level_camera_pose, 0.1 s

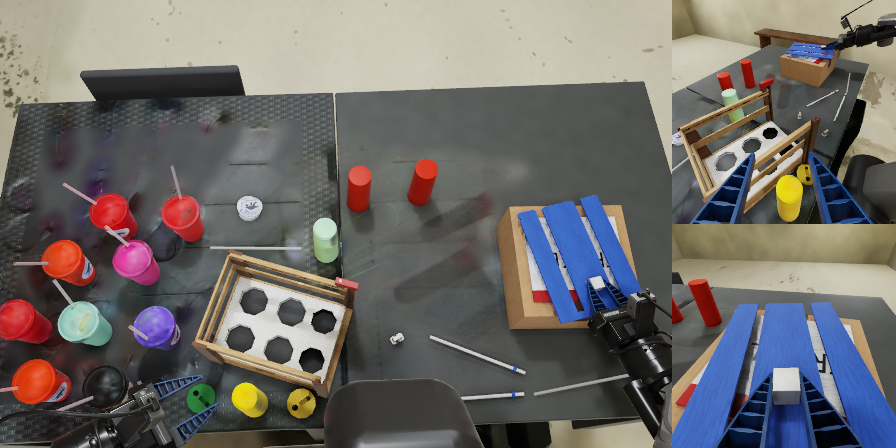R 526 1147 341, -23 35 91, 97 -1 24, 24. L -224 992 109, 78 35 53, 56 0 -83, 49. Camera 1308, -1 92 38, 100 1 0
R632787335477535591597499524024 L444748277578535553556500417049

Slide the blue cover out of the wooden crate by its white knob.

R631790335477535591597500524000 L444748277578535553556500417050
